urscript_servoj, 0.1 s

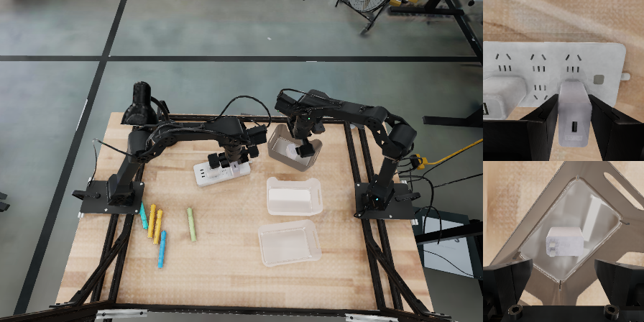R joints -37 109 85 -68 0 131, 205 -183 91, -2 -4 -100, 98 21 -3, 70. L joints 19 125 103 -68 0 -90, 127 56 68, 2 0 -100, 31 -95 0, 28. Camera -262 26 923, 43 0 -90, 2 -100 1
servoj([-0.6427, 1.8980, 1.4750, -1.1913, -0.0039, 2.2807]) # right
rq_move(31) # right
servoj([0.3268, 2.1780, 1.8021, -1.1846, -0.0082, -1.5729]) # left
rq_move(164) # left

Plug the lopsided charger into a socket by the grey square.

servoj([-0.6429, 1.9095, 1.4308, -1.1353, -0.0036, 2.2725]) # right
rq_move(29) # right
servoj([0.3270, 2.1783, 1.7915, -1.1753, -0.0082, -1.5662]) # left
rq_move(255) # left
